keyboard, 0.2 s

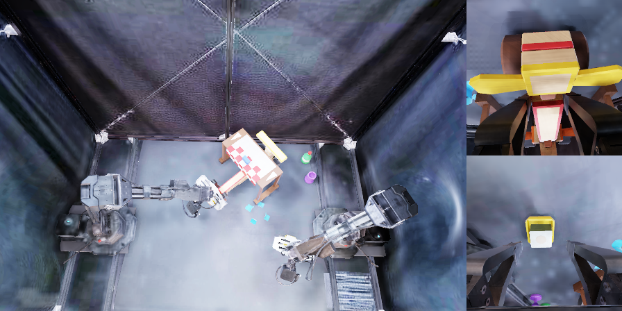R 262 1178 167, 6 97 23, -95 -1 30, 58. L -8 1186 385, 39 87 32, -63 0 78, 31. Camera 1245, 3 91 42, 100 -3 0

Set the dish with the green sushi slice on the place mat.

R> a1 w2 L> x13
